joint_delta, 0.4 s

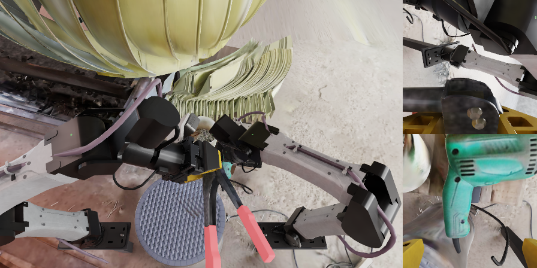R joints 47 82 61 -58 17 53, 223 -135 128, 34 -6 -94, -13 -99 1, 85. L joints -69 75 93 -56 15 -79, 85 -34 371, 3 -80 -60, 3 -60 80, 34. Camera -100 -5 835, 50 -2 -87, 0 -100 2

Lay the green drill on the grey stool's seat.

R555490482516572570499 L514465559531545468466
